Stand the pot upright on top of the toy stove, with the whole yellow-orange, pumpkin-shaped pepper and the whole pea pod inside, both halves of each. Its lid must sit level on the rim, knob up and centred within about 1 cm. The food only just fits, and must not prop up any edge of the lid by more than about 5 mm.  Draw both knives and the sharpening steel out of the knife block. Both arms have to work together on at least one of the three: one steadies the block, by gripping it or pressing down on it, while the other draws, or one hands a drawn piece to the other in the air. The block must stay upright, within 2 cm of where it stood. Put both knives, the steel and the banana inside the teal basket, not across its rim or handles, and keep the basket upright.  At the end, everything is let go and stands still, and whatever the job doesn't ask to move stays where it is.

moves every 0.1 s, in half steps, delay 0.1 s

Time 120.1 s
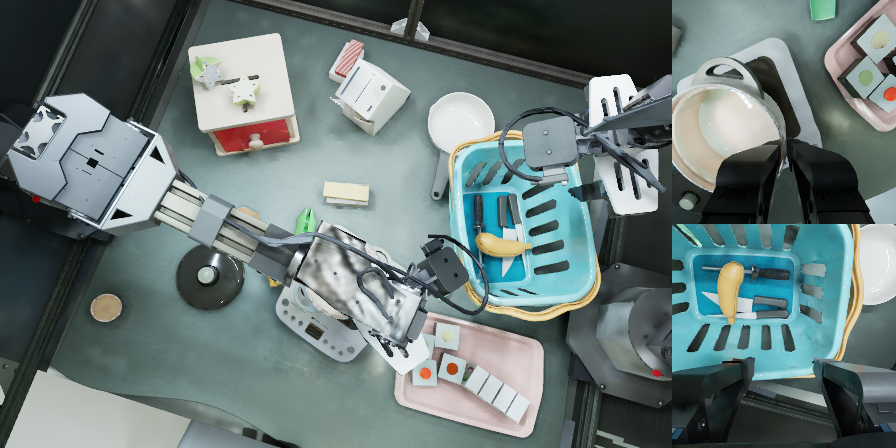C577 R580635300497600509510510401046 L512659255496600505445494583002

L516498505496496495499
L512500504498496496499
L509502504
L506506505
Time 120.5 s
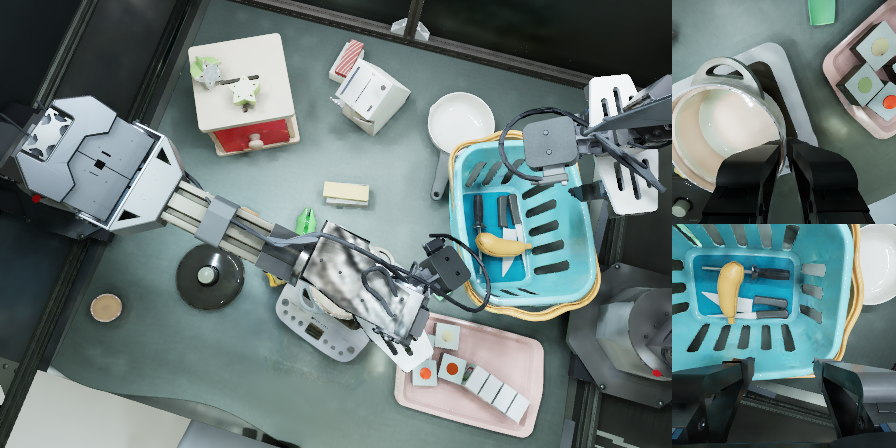C577 R580635300497600509510510401046 L514660255497600504444496583002

L505506506
L505508506
L505506506
L505504506
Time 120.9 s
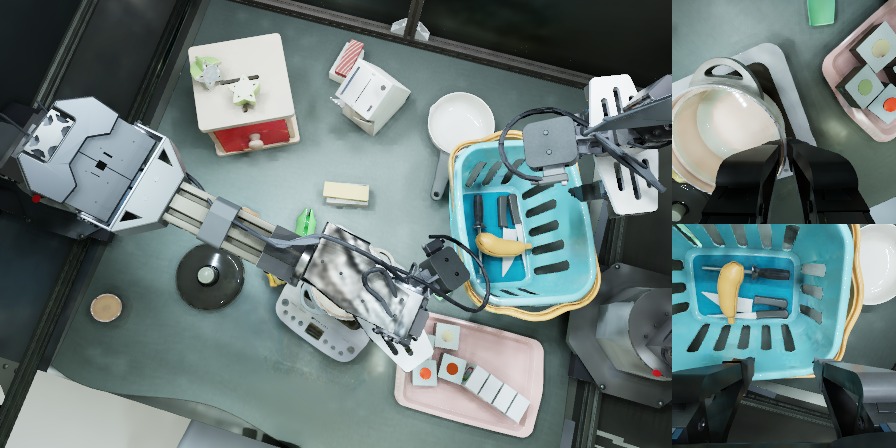C577 R580635300497600509510510401046 L514662254498600503444496583002

L504502508
L504502508
L504500505
L502500507
L504500508
L502500507
L504500508
L504500508
L502502507
L504498505
L504498508
L502500507
L502500507500498500540
L504498508500498497540
L504496505500498497540
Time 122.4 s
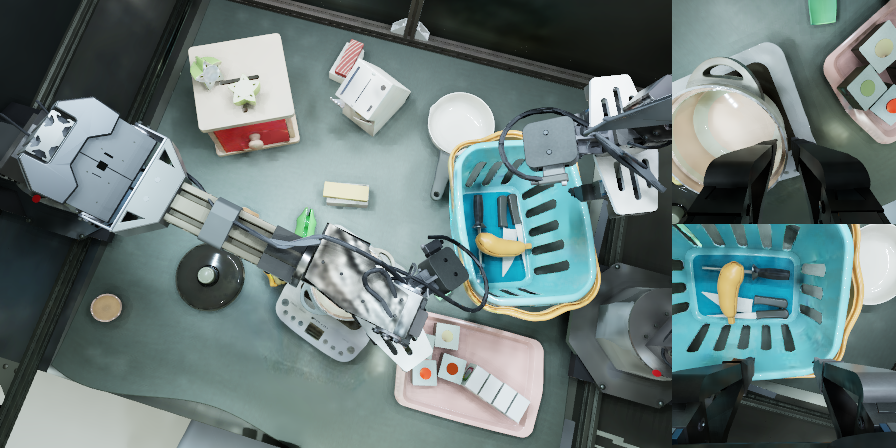C577 R580635300497600509510510401046 L514663255498600504444496583032

L503490502500498497531
L503488502500500497518
L503488500498500499507
L503488500
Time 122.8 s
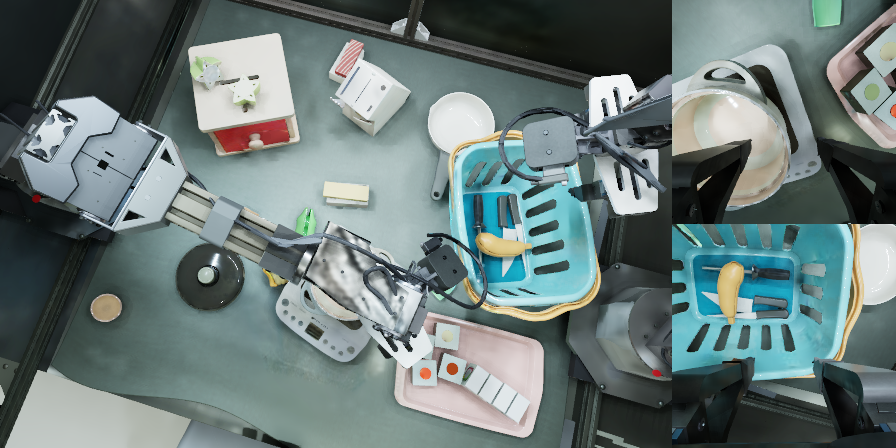C577 R580635300497600509510510401046 L514664255498600504443496582062

L502490497
L502490497
L502464497
L502438497
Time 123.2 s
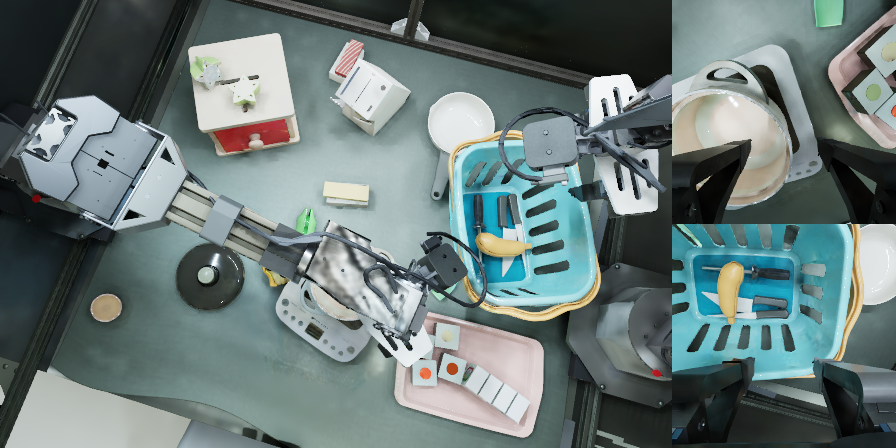C577 R580635300497600509510510401046 L514662256498600504443496582062

L500430500502514497500
L494436501505528496500
L484444505508538493500
L475446506508542493500
